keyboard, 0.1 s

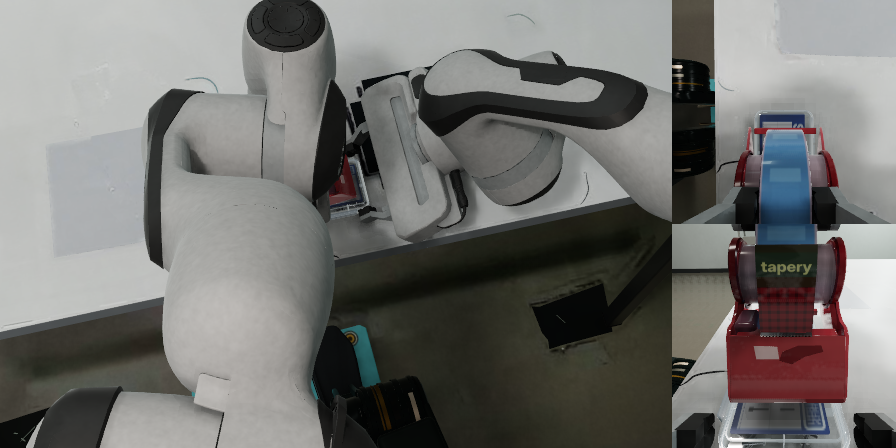R 30 1135 503, -80 58 -18, -22 1 98, 77. L -44 1042 488, 0 100 0, -21 0 98, 28. Camera 1157, 0 93 37, 100 0 0

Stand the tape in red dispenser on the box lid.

L> f2 x6
